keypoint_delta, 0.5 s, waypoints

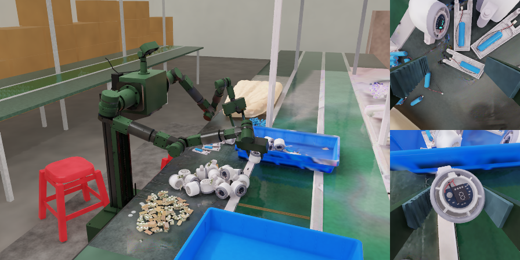R 313 731 1624, 28 79 55, 89 0 -45, 64. L 291 737 2172, 27 96 -10, -85 20 -48, 86. Camera 814, 0 34 94, 100 0 0

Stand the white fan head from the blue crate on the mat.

R483434449612501444526478467 L500500500
